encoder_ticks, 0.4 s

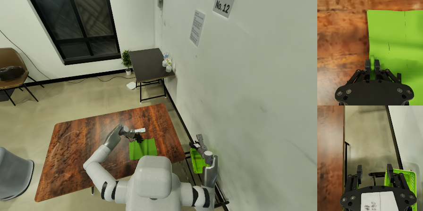R joints -9 23 18 -114 4 54 36, 459 -318 88, 76 23 -61, 28 -96 -2, 48. L joints -48 46 57 -81 -17 29 -61, 478 161 41, 15 -56 -81, -97 -25 0, 9. Camera -108 -13 1226, 66 3 -75, 7 -100 2
1945,2306,2253,750,2095,2663,2458,48,1505,2568,2695,1128,1857,2374,1354,9

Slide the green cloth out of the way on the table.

1892,2293,2240,797,2063,2657,2425,47,1555,2688,2627,1106,1789,2399,1388,0
